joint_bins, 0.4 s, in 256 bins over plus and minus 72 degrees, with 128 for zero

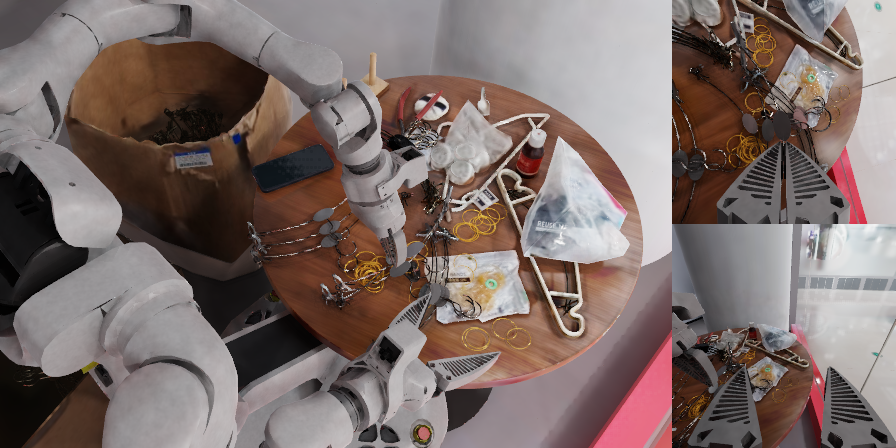R joints -163 -33 19 -164 34 -15 -28, 369 -265 212, 93 -1 -36, 0 -100 2, 119. L joints -3 31 101 -106 -160 20 61, 449 -72 103, 13 -26 -96, -17 -96 24, 3. Camera -78 -486 1104, 40 44 -80, 73 -68 0

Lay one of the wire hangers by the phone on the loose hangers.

128 128 128 128 128 128 128 252 129 115 132 140 128 123 123 0
